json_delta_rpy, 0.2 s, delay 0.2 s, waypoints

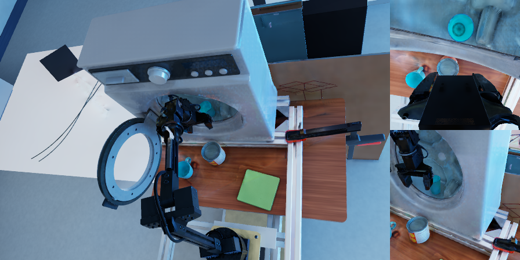R 307 99 193, 12 0 -99, 24 -97 3, 51. Camera 3 -250 918, 34 42 -84, 17 -91 -38

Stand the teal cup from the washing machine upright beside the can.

{"arm": {"position": {"x": 17.9, "y": 0.9, "z": -1.9}, "rotation": {"roll": 3.9, "pitch": -10.0, "yaw": -0.2}}}
